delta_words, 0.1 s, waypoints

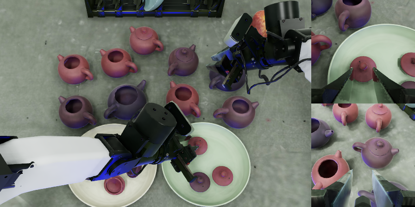R 138 607 482, -64 67 36, 49 0 87, 25. L 83 674 311, 65 66 39, 51 1 -86, 25. Camera 724, 1 85 52, 100 -1 0

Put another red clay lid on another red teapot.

R right 0 tipaway 0 open 1 L right 10 down 6 away 4 ccw 1 tipleft 1 open 1
